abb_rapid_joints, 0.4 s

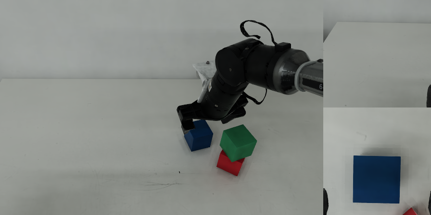R joints 28 118 -92 -3 49 11, 427 -79 84, 30 9 -95, 30 -95 1, 88. L joints 3 0 1 -2 18 0, 178 309 154, 96 8 -26, 8 -100 -1, 89. Camera 14 30 525, 72 -2 -69, -1 -100 2
T_ROB_R: MoveAbsJ [27.8,117.5,-92.0,-2.9,49.4,11.3], vmax, fine, tool0;
T_ROB_R: g_MoveTo 88.2;
T_ROB_L: MoveAbsJ [2.7,0.3,1.2,-2.3,18.1,0.0], vmax, fine, tool0;
T_ROB_L: g_MoveTo 88.6;

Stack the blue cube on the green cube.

T_ROB_R: MoveAbsJ [27.8,125.2,-92.0,-3.4,42.2,12.5], vmax, fine, tool0;
T_ROB_R: g_MoveTo 88.5;
